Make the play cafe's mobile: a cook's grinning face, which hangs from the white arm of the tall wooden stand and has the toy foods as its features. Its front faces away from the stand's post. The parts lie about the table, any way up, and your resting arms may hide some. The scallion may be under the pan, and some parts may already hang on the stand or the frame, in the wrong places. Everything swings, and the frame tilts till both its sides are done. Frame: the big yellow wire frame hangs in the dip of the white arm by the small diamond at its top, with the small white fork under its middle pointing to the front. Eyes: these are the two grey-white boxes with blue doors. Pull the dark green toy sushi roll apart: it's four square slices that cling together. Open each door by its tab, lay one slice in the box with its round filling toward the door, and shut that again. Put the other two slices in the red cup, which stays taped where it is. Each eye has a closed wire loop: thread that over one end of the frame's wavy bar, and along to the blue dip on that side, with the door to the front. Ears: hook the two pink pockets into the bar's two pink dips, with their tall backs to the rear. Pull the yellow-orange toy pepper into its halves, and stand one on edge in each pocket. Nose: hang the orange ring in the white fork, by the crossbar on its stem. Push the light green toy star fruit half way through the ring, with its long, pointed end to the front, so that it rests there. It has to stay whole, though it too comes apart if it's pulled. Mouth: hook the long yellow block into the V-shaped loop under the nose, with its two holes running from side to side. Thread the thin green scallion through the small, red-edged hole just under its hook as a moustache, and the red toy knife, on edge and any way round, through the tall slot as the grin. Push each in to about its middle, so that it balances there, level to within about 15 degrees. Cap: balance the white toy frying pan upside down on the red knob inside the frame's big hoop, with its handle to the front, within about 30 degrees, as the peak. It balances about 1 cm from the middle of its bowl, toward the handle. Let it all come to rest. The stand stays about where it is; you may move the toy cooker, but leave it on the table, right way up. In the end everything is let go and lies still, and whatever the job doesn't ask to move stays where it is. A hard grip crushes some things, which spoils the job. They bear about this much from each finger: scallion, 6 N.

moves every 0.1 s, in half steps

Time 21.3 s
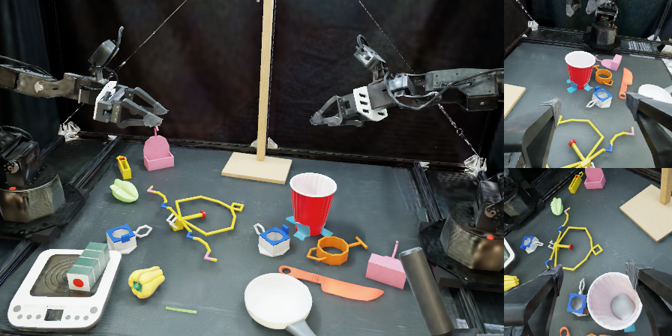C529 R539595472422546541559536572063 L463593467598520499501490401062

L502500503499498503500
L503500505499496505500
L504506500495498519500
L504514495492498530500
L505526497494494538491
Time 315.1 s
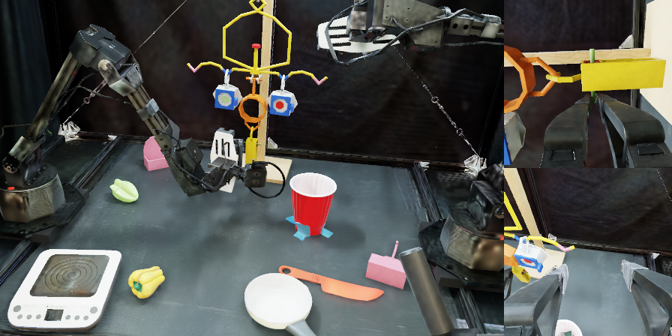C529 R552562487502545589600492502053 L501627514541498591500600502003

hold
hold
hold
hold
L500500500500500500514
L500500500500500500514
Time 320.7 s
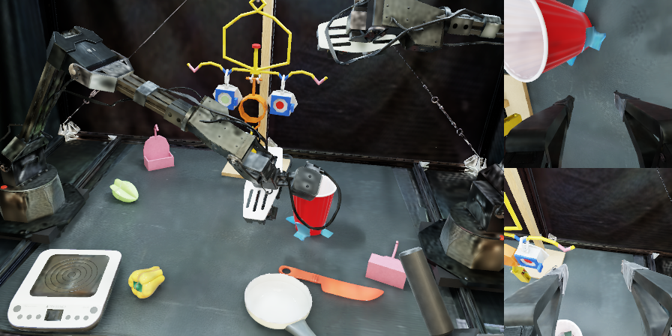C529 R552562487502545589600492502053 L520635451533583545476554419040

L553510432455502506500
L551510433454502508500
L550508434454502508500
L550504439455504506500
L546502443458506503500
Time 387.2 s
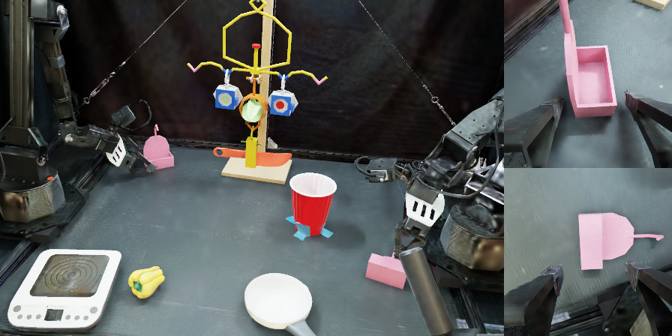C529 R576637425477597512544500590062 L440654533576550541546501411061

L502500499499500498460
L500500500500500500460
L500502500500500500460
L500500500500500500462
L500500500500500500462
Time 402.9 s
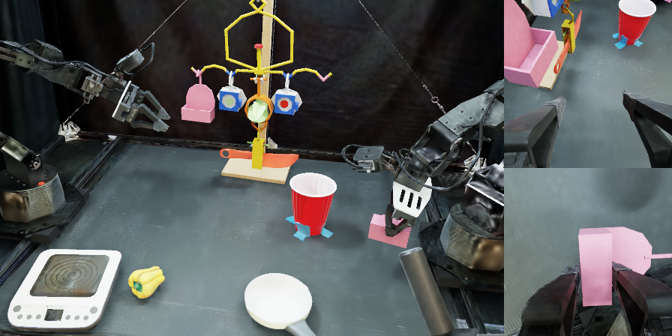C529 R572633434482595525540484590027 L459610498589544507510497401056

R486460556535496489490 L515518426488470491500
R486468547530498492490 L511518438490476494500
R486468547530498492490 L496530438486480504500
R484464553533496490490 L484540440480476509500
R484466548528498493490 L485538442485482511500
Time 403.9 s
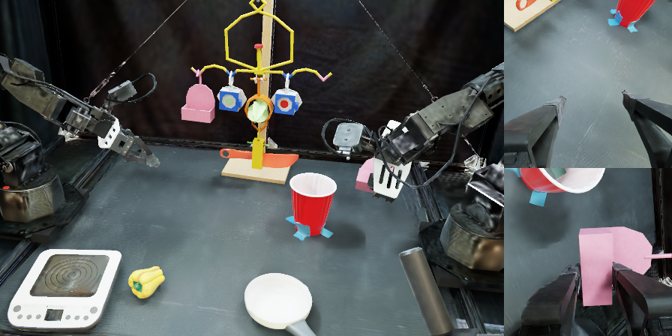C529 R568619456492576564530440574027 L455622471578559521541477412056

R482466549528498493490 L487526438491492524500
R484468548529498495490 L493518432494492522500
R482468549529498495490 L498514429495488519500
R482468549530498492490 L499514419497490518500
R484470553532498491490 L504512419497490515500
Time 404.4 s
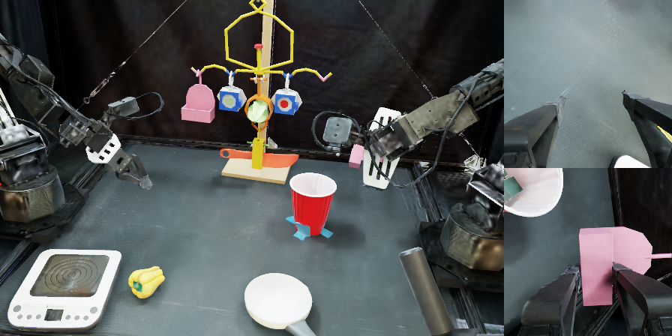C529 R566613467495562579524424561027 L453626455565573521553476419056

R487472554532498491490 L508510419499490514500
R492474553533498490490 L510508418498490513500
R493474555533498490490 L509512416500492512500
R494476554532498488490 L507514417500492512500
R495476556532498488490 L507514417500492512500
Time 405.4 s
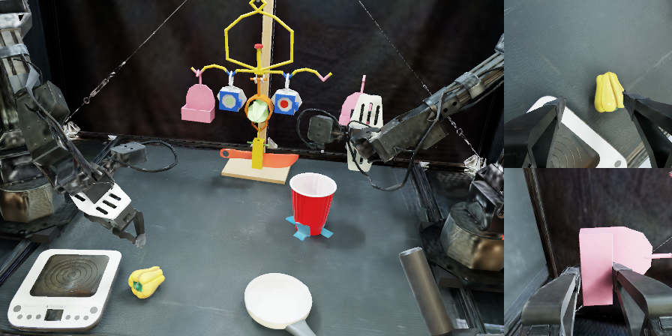C529 R562603490499522598509403522027 L454634419540587527572487432056

R495482547530496492490 L503526433501488518500
R496488530520496495490 L504514459502494511500
R490488527518496494490 L505510472503496510500
R486488527519496496490 L506508478503496510500
R484490528519496496490 L507508480503494510500
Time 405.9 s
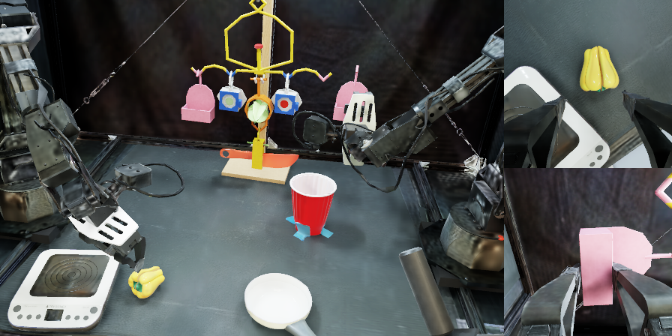C529 R560600497497507600503400507027 L453638410528591529578495437056

R484490523515496498490 L508506486502496508500
R488492516511496498490 L509502495503498505500
R490496510507498500490 L511498498504498502500
R486498508505498501490 L511496498
R483498507 L511494498503500501500
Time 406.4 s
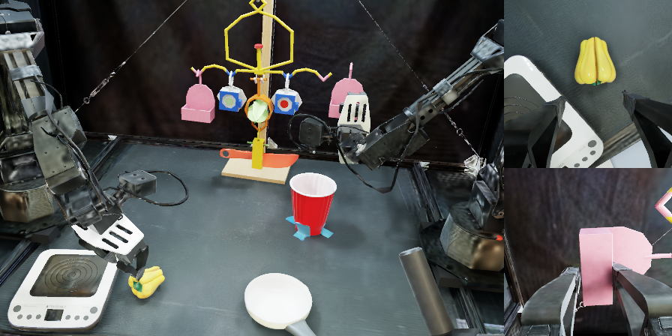C529 R558600500496502600500400502027 L454640407523593530580499440056

R480498509504498500490 L510494497501500502500
R480498509 L511494498501498502500
R485498506 L510494501
R490494503 L508494502
R493494500 L507494505
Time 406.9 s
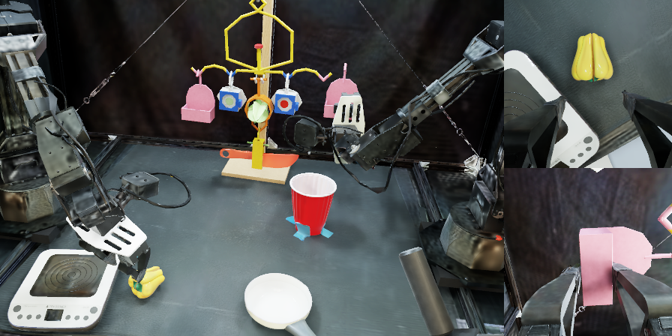C529 R556600502495501600498400501027 L454639406521593529581500441056

R495494499 L507494505
R496494500 L507494505
R496494500 L507494505
R497496499 L506496503
L504498502
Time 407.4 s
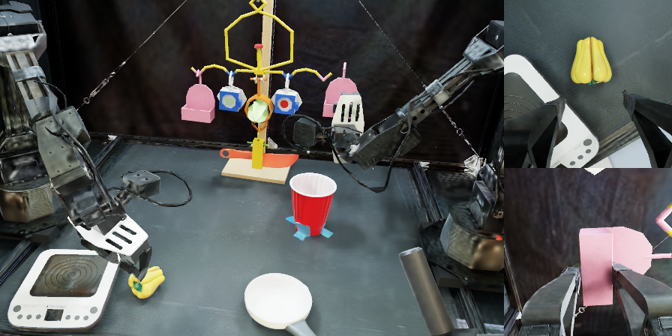C529 R555600502495501600499400501027 L455639407522593530581500441056

hold
hold
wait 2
R484502505
R468506509
R473504509
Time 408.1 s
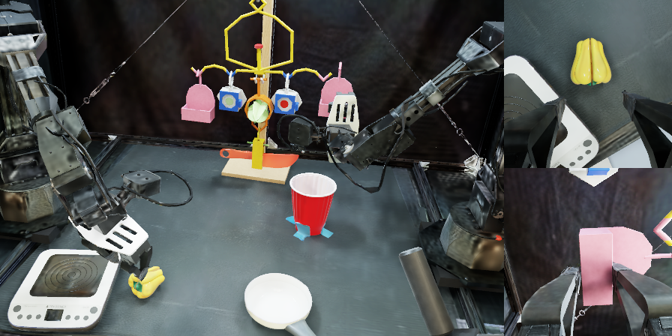C529 R552600502495500600500400500027 L455639407522593530580500441056

R476504510
R474504508
R479504508500502500490
R482506506
R484508505
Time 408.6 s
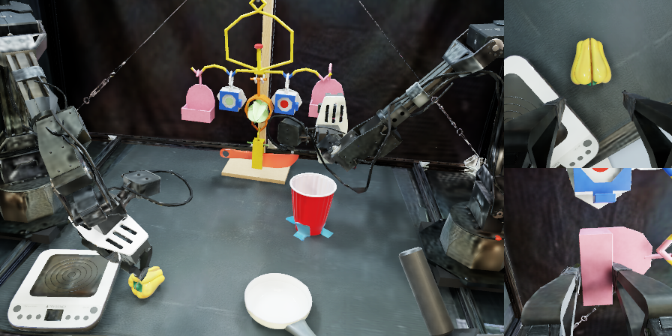C529 R547601504495500600500400500027 L455639407522593530580500441056

R489508504
R491508505
R491508505
R490510503
R490510503
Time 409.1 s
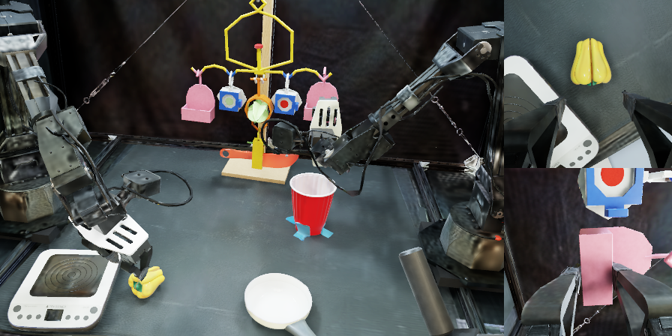C529 R545603504496500600500400500027 L455639407522593530581500441056

R495506503
hold
hold
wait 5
R500510496500498500490
R499518491
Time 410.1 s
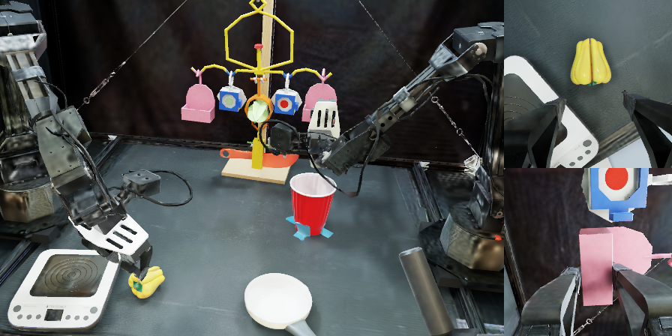C529 R544604504496500600501400500027 L455639407522593530580500441057

R500522488501496497490
R496522489
R492522491498496497490
R492518493
R491518496
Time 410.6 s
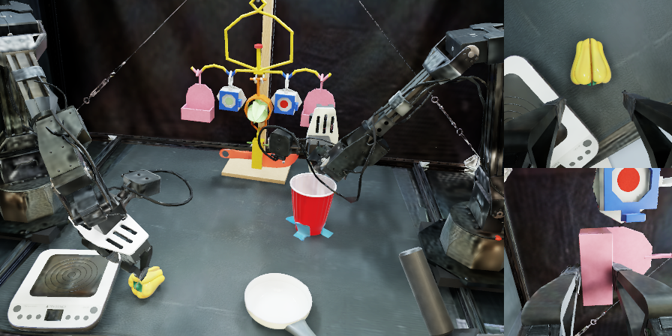C529 R544607504495500600501400500027 L455639407522593530580500441057

R490518499499500498490
R488518503
R492512502
R496508500
R498504501
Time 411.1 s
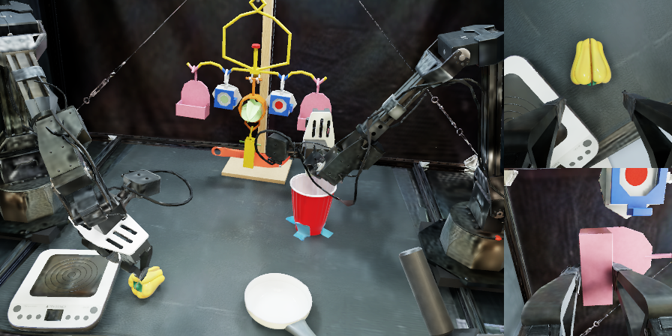C529 R542610504495500600501400500027 L455639407522593530580500441057

hold
hold
hold
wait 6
R500500500500500500537
R500500500500500500537
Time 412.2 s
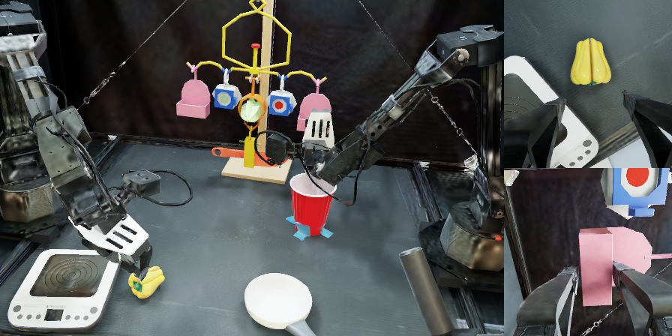C529 R542610504495500600500400500041 L455639407522593530580500441056

R502500499500500500531
R500500500500500500512
hold
hold
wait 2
R502498476
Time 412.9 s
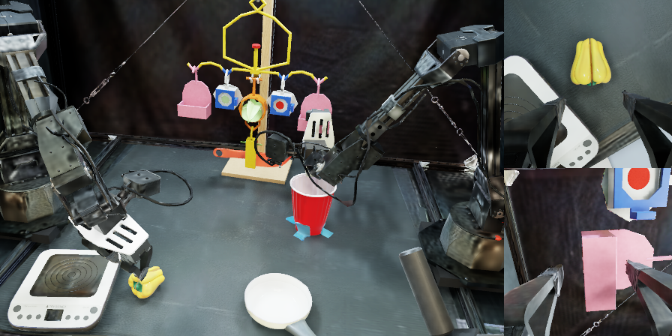C529 R542610504495500600501400500062 L455639407522593530580500441057

R504498456
R503498457
R504498459
R509498464
R508498463
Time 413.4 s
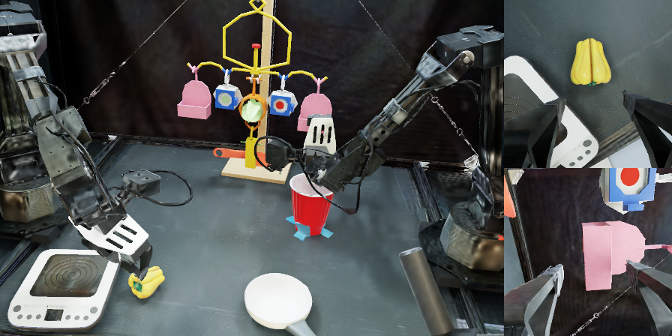C529 R542610497495500600501400500062 L455639407522593530580500441057

R508498465
R507498473
R508498482
R507496484
R506496483
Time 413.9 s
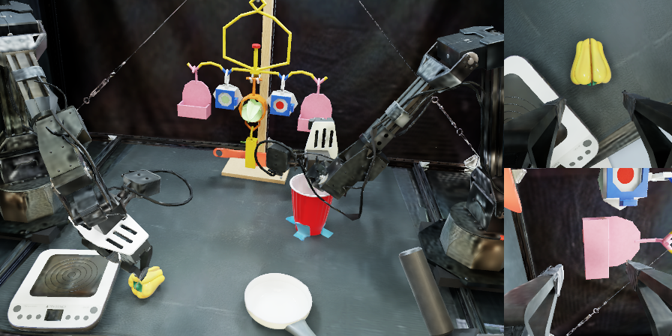C529 R542610492495500600501400500062 L455639407522593530580500441057

R507494480
R503492477501500502500
R504492484
R503494489
R501494495
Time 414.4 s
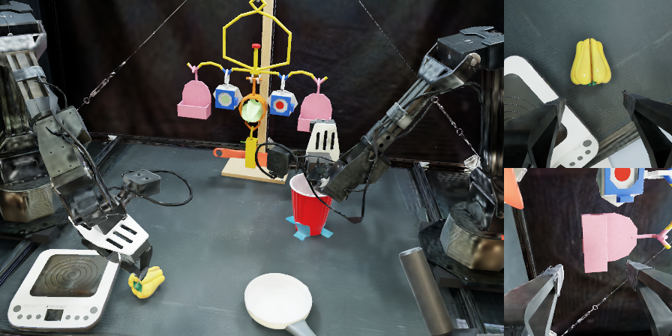C529 R542610490496500600501400500062 L455639407522593530580500441057

R502494496
R502494496
R502494496
R500496496
R501496497
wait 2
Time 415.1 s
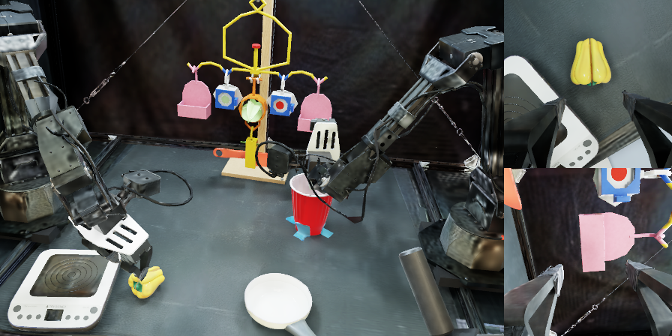C529 R542609489496500600502400500062 L455639407522593530580500441057

hold
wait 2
L502520508506500499500
L506538518510500497500
L505540516508500498500
L505540516506500499505
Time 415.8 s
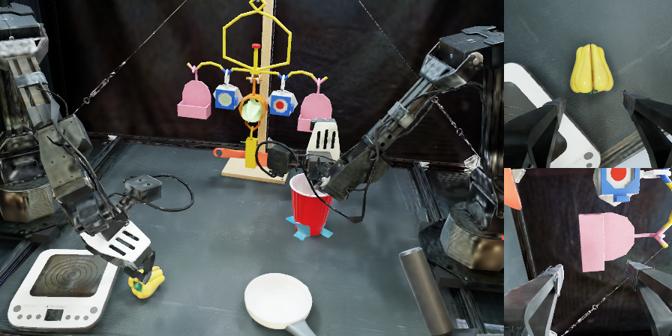C529 R542609489496500600502400500062 L456643408524591533580500440057

L506538515506498499505
L505536513
L504532514
L503528512
L501528513
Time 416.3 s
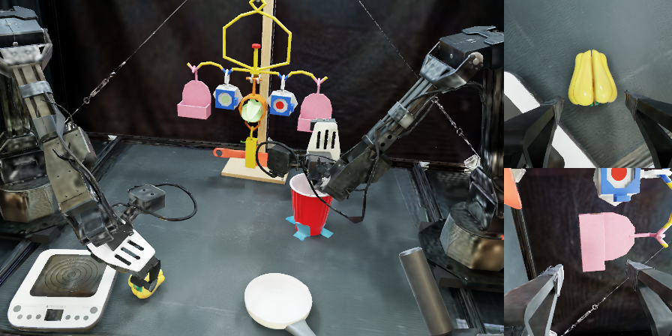C529 R543609489496500600501400500062 L458648410525591534580501440061

L502526511
L501520509
L502520508
L504522507500498500500
L503520505
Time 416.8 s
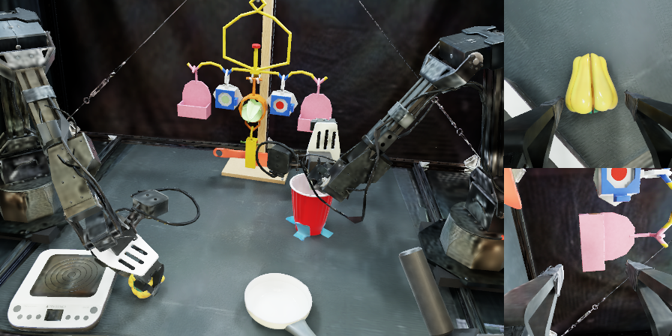C529 R543609489496500600501400500062 L459651411525591534580500440061

L500516504
L497512506
L497510506
L497510506
L498506504
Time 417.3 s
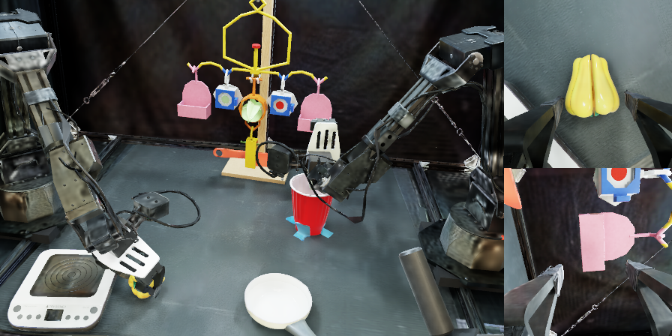C529 R543609489495500600501400500062 L459652411525591534580500441061

L498506504
hold
hold
hold
L500498500500500500460
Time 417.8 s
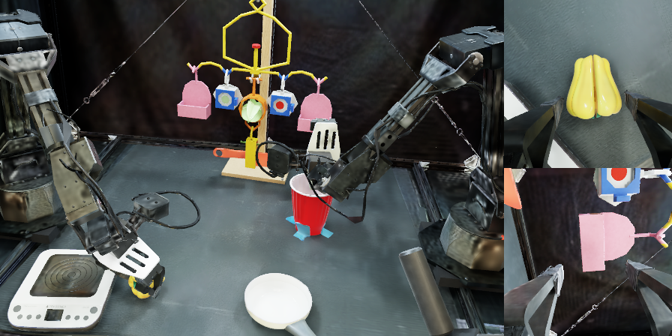C529 R543609489495500600501400500062 L459652411525591535581501441056

L500498500500500500460
L499500498500500500460
L499500498500500500460
L500498500500500500460
L500500500500500500460
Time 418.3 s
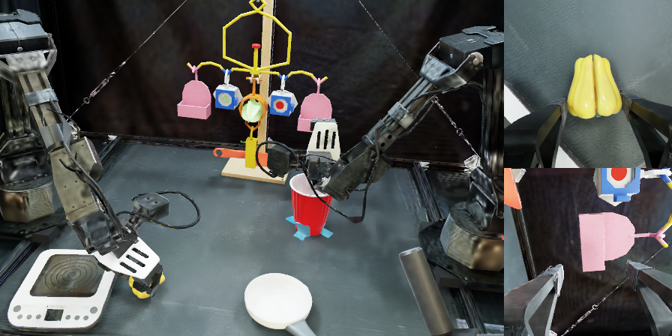C529 R543609489495500600501400500062 L459652411525591535581501441049

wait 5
R487490482494492497500 L501470495497500499490
R474480464489486493500 L504440491495500499490
R476482467490488494500 L506444490494500497490
R467484459492484493500 L509440492495502496490
R455480450494482490500 L513438499499504494490
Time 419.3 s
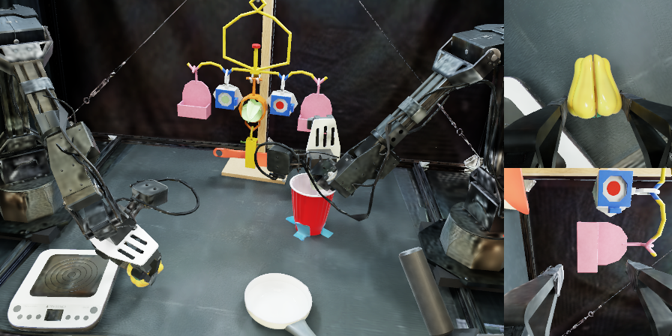C529 R539607483487506599495400505062 L459645412525591535581501441049

R444478440493478488500 L514430501498506492490
R441484435493476488500 L525444515499512487490
R441490435495476487500 L534458527502520483490
R439494431495476487500 L537472536503522482490
R438498429493474488500 L538476538503524482490
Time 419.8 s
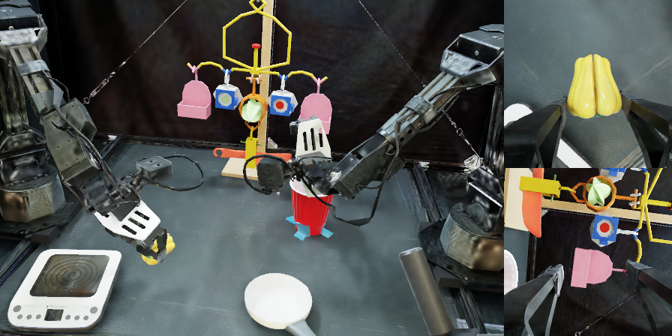C529 R527604469471512595483402507062 L464636417536587533574494433049

R440502428493474488500 L540478537505526481490
R441506430494476485500 L539480535505526481490
R442508427494476485500 L540474537505526481490
R442512425492474486500 L540470541505528481490
R445512425492474486500 L540466541503526482490
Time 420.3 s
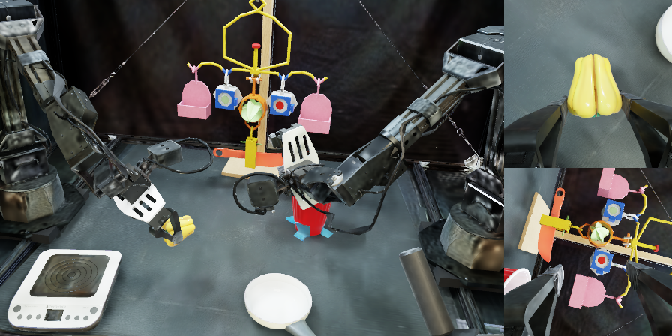C529 R516606455455520587471404508062 L472632426553580528559489420049

R450512425492474486500 L541464543502526480490
R452514421490474487500 L543462547504526479490
R455512422491476489500 L541462543505526481490
R454514429492476491500 L542460545507528480490
R454516441493478492500 L538462545507526480490
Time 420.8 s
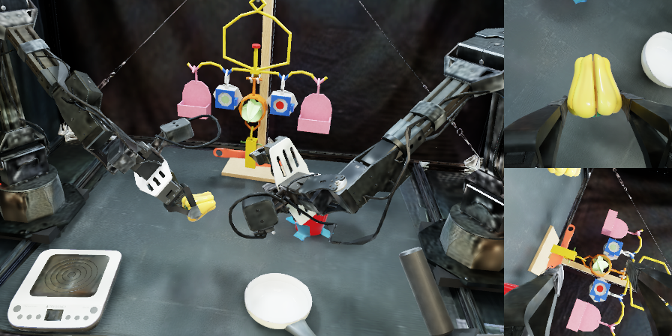C529 R508608440443530577462408507062 L481625436568571519542484411049

R459514452493482492500 L535466540505524481490
R463510473495488496500 L528470532505522485490
R468510489496492498500 L521474525505518488490
R472510500 L518478519503516489490
R472506504 L515482514504514491490
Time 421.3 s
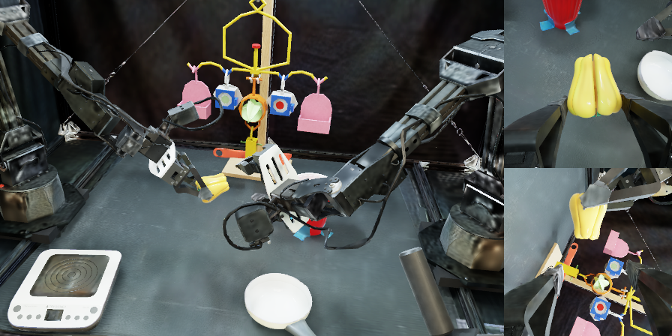C529 R503611436438534571459409507062 L486620443577563512529483406049

R476504507 L513486511503510494490
R483502503 L510488510504510495490
R487500501 L510492510504508495490
R488498500 L511494512502508496490
R488498500 L511492512502508496490
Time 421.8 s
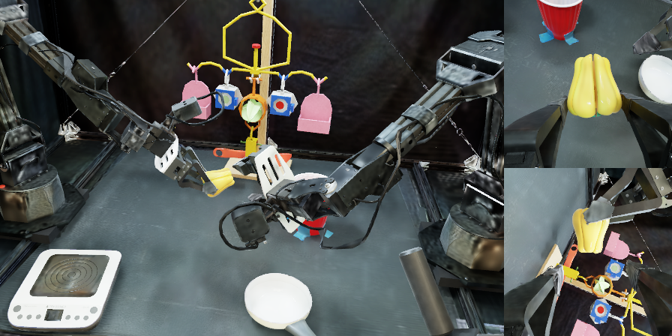C529 R502611437438534571459409507062 L489619446579561509523484404049

R488498500 L508494509502506496490
R491498501 L504494502
R496500500
L501496497
L500496496
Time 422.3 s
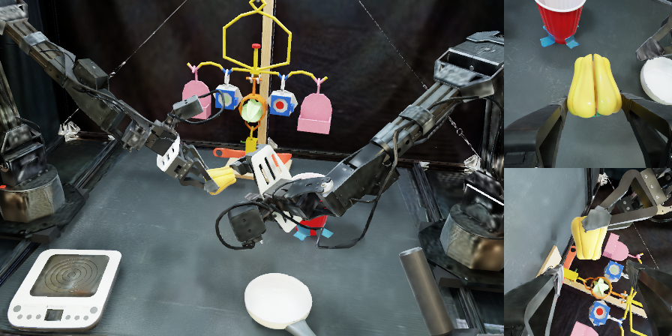C529 R500611437438534571459409507062 L489619447580560508521485403049

L501498497
hold
hold
hold
hold
R488508516499500503500
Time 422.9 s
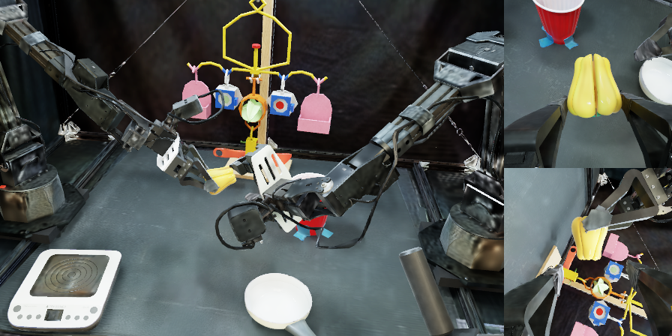C529 R500611437438533571459409507062 L489618447580559508520485403049

R476518530499500505500
R481516527497500506500
R481516527
R483516522499500503500
R485516518
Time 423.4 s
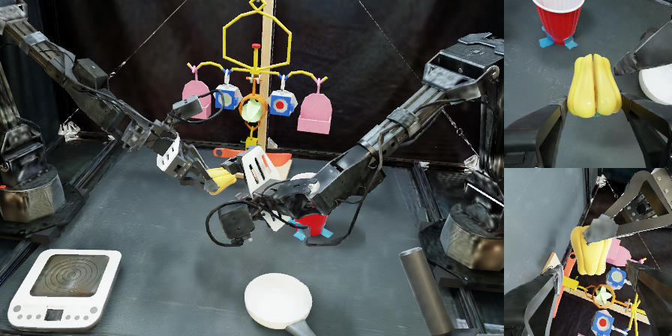C529 R496614442437532571461408507062 L489618447580559508520485403049

R486510520
R486506515
R486506512
R488506511
R490506510
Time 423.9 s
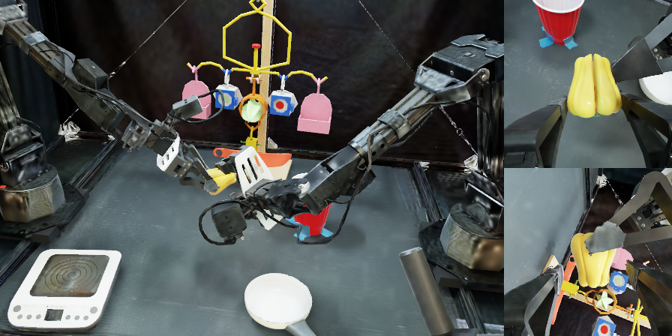C529 R493616445437532571461408507062 L489618447580559508520485403049

R491506512
R491506512
R493502508
R498502504
hold
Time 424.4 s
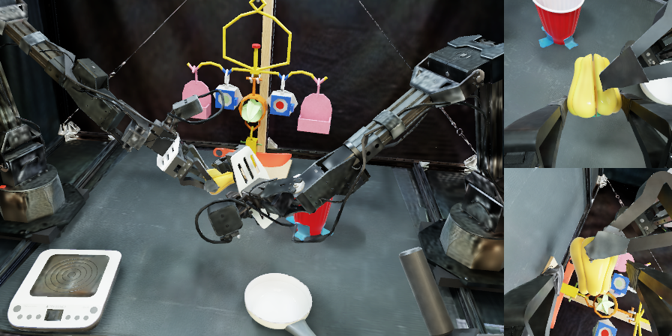C529 R491617447437532571462408507062 L489618446580559508520485403049

hold
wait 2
R500502500498502501460
R500500500498500501460
R502500499498500501460
R500500500498500501460
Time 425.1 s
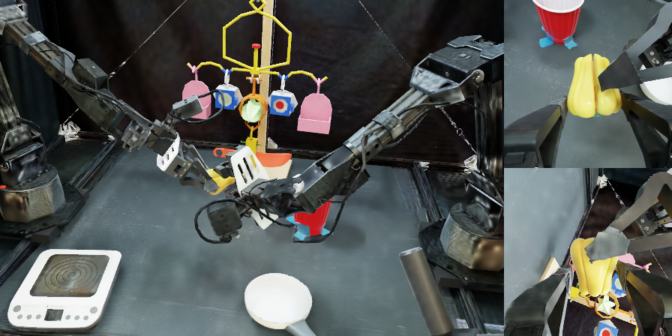C529 R491617447437532571462408508043 L489618446580559507520485403049

R503500501500500500460
R503500501500500500460
hold
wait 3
L500498500500500500514
L500498500500500500514
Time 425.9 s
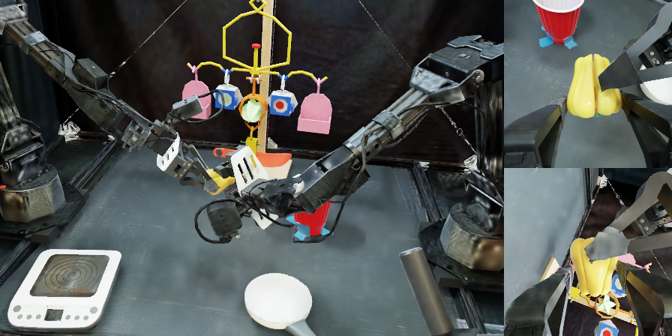C529 R491617447437532570462408508043 L489618446580559507521484403055

L500500500500500500512
hold
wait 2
R500496500
L484488496
L465478488498502501500
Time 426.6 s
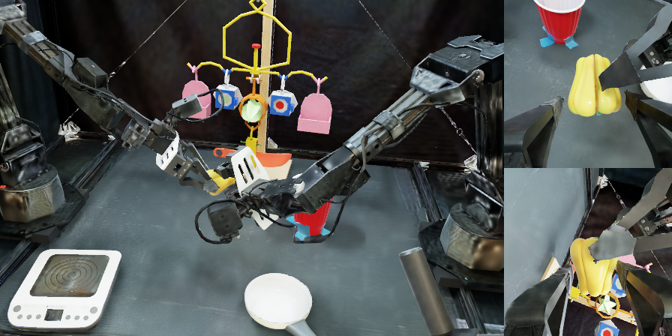C529 R491617447437532570462408508042 L488617447580559508521485403062

L449464488
L440464488
L447468496
L457474502
L474490503
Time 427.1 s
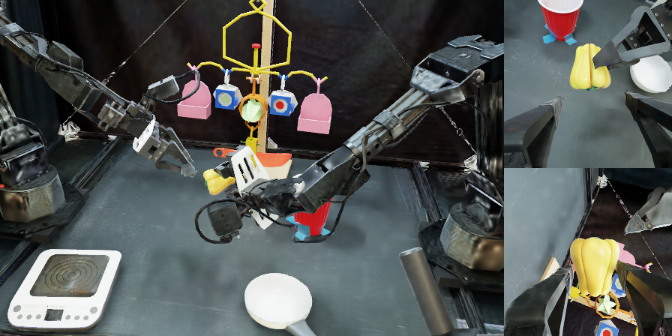C529 R491617447437532570462408508042 L479609446580559507520484403062

L487498501
L494506497
L495506496
L495506496
L495506496
L496504498
